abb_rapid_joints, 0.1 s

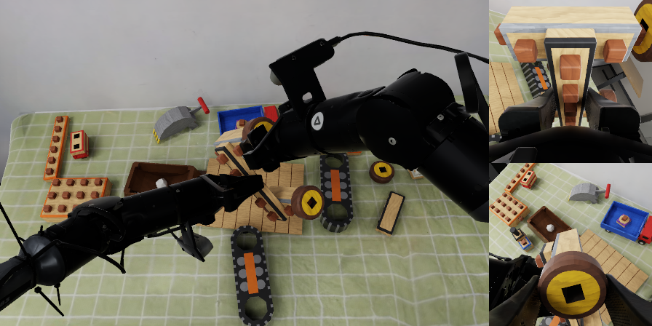R joints 40 86 -87 7 52 5, 306 -5 314, 43 53 -73, 65 -74 -16, 51. L joints -24 81 -39 66 -38 80, 288 18 221, 45 -83 -32, -44 -52 73, 31. Camera 13 -3 711, 54 5 -84, 1 -100 -5
T_ROB_R: MoveAbsJ [39.7,86.0,-87.2,7.3,52.5,4.9], vmax, fine, tool0;
T_ROB_R: g_MoveTo 51.2;
T_ROB_L: MoveAbsJ [-23.8,81.1,-38.7,66.4,-38.3,79.9], vmax, fine, tool0;
T_ROB_L: g_MoveTo 31.0;

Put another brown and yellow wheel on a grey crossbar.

T_ROB_R: MoveAbsJ [40.1,86.3,-86.2,6.7,51.0,5.3], vmax, fine, tool0;
T_ROB_R: g_MoveTo 38.0;
T_ROB_L: MoveAbsJ [-23.9,80.9,-38.9,66.6,-39.4,80.0], vmax, fine, tool0;
T_ROB_L: g_MoveTo 17.7;
